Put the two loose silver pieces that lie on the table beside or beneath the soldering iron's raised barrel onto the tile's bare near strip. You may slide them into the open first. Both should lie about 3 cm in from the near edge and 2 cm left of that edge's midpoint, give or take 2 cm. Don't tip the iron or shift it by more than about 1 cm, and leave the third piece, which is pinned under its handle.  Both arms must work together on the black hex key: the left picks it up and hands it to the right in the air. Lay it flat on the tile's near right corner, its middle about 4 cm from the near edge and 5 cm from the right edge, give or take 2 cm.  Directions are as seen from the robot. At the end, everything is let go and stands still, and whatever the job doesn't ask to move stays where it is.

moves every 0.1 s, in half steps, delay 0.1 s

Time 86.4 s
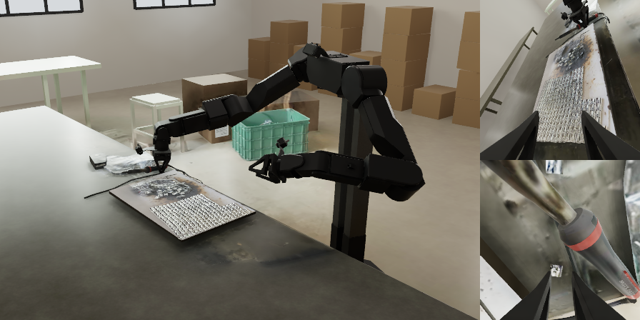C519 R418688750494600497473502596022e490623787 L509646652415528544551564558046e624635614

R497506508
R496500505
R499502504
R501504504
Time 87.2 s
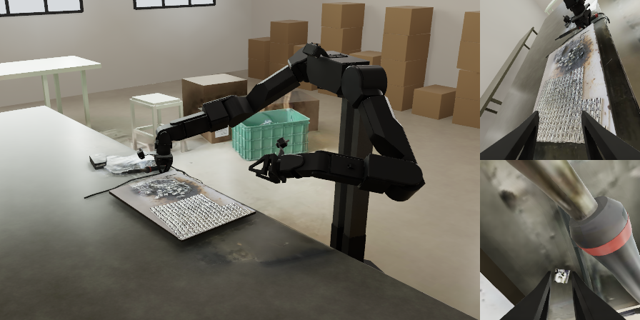C519 R420691750495600498473501596022e490623787 L509646652415528544551564558046e624635614

R506510506
R508514507
R510518508
R514522509e504502512
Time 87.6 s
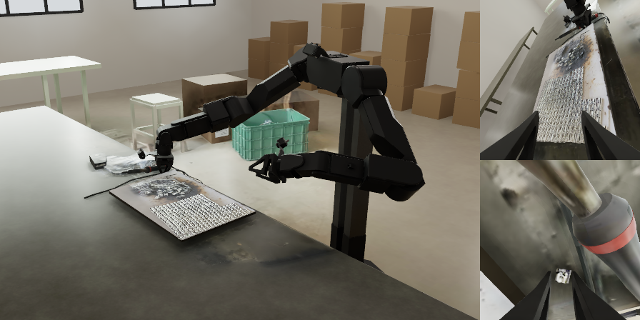C519 R420691750493600497473501596022e490624787 L509646652415528544551564558046e624635614

R500500500500500500500
R500500500500500500500
R499500504
hold
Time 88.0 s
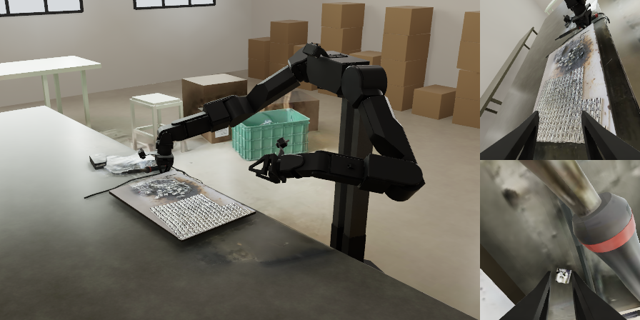C519 R420691750492600497473501596022e490623788 L509646652415528544551564558046e624635614

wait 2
R502504501
R503508503
R503508503
R504508501
R503508503
R505508504
R505508504
R504508501500500500495
R506508502499500497495
R506508502
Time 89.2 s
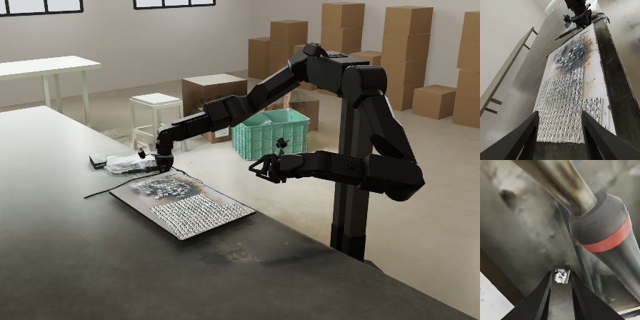C519 R420691750492600497474501597018e490623788 L509646652415528544551564558046e624635614

R504506501
R504506501
R504508501
R504506501
R506506502
R504506501
R504508501
R504508501
R506506502501502498495
R506508502501502498495
